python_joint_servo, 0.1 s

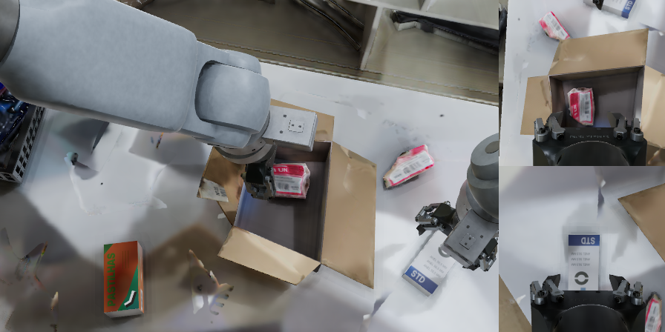R joints 42 57 -123 99 2 7 -36, 414 -257 34, 0 1 -100, 48 88 1, 76. L joints 133 75 -66 -101 -83 27 10, 461 9 120, 18 -22 -96, -98 3 -19, 70. Camera 98 -18 990, 38 8 -92, 19 -98 0
right.servo_j([0.728, 0.988, -2.143, 1.727, 0.033, 0.129, -0.635])
right.gripper.move(0.076)
left.servo_j([2.316, 1.303, -1.155, -1.760, -1.446, 0.476, 0.180])
left.gripper.move(0.070)

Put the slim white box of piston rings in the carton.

right.servo_j([0.690, 1.002, -2.141, 1.701, 0.035, 0.120, -0.625])
right.gripper.move(0.036)
left.servo_j([2.404, 1.341, -1.147, -1.688, -1.434, 0.454, 0.153])
left.gripper.move(0.069)
